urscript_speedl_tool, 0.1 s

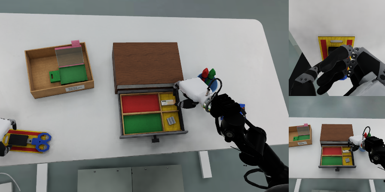R 246 820 305, -60 80 -7, -14 -2 99, 27, tips -45 123 184, -47 171 203, -49 123 148, -68 130 138, -87 137 128. L -278 872 163, 38 93 -2, 6 0 100, 48, tips 36 105 189, 38 187 200, 43 125 148, 65 130 140, 85 134 133. Camera 911, 15 92 35, 99 -17 0

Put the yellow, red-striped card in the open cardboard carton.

speedl(in_tool([0.000, 0.000, 0.000, 0.00, 0.00, 0.00]), a=5) # right
rq_move(167) # right
set_thumb([0.000, 0.000, 0.000]) # right
set_index([0.000, 0.000, 0.000]) # right
set_middle([0.000, 0.000, 0.000]) # right
set_ring([0.000, 0.000, 0.000]) # right
set_little([0.000, 0.000, 0.000]) # right
speedl(in_tool([0.017, -0.011, 0.051, 0.00, 0.00, 0.00]), a=5) # left
rq_move(110) # left
set_thumb([0.000, 0.000, 0.000]) # left
set_index([0.000, 0.000, 0.000]) # left
set_middle([0.000, 0.000, 0.000]) # left
set_ring([0.000, 0.000, 0.000]) # left
set_little([0.000, 0.000, 0.000]) # left
